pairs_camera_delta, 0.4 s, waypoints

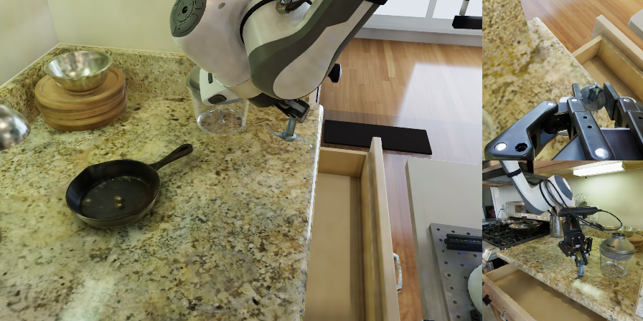R 103 -91 812, 51 28 81, 66 48 -58, 27. Camera 517, 0 -79 -61

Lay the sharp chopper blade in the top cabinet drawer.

position x=+53 y=+20 z=-27 rotation rx=-13.7 ry=+4.7 rz=+25.8 grip=-27
